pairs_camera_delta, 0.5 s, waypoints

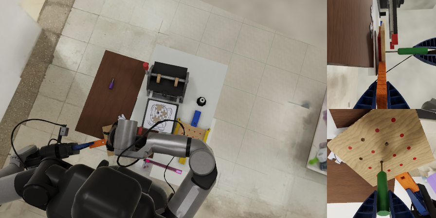R -223 113 1136, -31 6 95, -32 93 -17, 15. L -333 164 1212, 97 -24 5, 1 -17 -98, 12. Camera 1245, 0 -18 -98

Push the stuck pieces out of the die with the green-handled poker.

R: position x=+1 y=+1 z=+10 rotation rx=+0.0 ry=-0.1 rz=+0.0 grip=-15 | L: position x=+0 y=+0 z=+1 rotation rx=+0.0 ry=+0.0 rz=-0.1 grip=-12
